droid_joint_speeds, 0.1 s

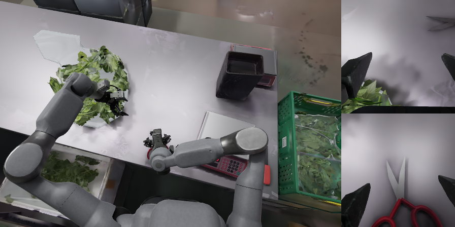R joints -138 -84 104 111 148 7 72, 430 158 82, 58 22 -78, 34 -94 -1, 88. L joints -74 -37 115 -74 -64 11 71, 539 328 181, 14 -48 -86, -96 -27 -1, 88. Camera 103 37 1076, 43 5 -90, 12 -99 0

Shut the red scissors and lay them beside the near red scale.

[-0.03, -0.06, -0.01, -0.05, -0.02, 0.01, 0.00, 0.00, 0.00, 0.00, 0.00, 0.00, 0.00, 0.00, 0.00, 0.00]
